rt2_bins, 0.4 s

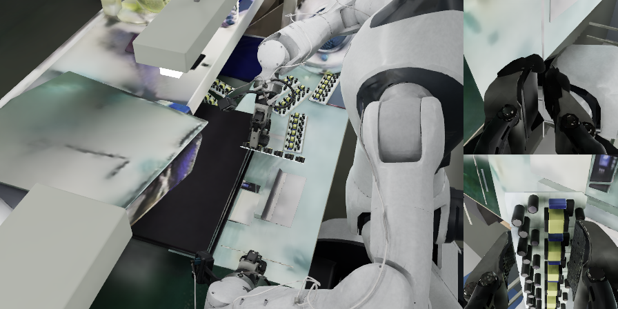R 325 4 149, 0 67 -75, 0 -75 -67, 43. L 225 313 94, -1 -85 -52, 0 -52 85, 1. Camera 90 878 1044, 23 -66 -72, -94 -33 0

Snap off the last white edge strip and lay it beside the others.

0 128 128 128 128 128 128 255 122 161 114 138 127 129 255
